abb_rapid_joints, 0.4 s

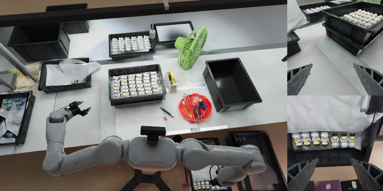R joints 42 1 -145 -92 83 -4 -10, -115 -517 -93, -15 -14 -98, 14 -98 12, 60. L joints 152 -22 -137 -83 -54 4 -52, 355 495 177, 70 -42 -57, -51 -86 1, 78. Camera -139 28 1305, 47 3 -88, 5 -100 0
T_ROB_R: MoveAbsJ [41.6,0.8,-145.2,-91.6,83.0,-3.5,-10.4], vmax, fine, tool0;
T_ROB_R: g_MoveTo 59.6;
T_ROB_L: MoveAbsJ [152.4,-22.3,-137.4,-82.6,-53.5,3.8,-52.0], vmax, fine, tool0;
T_ROB_L: g_MoveTo 78.4;

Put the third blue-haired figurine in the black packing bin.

Stop;
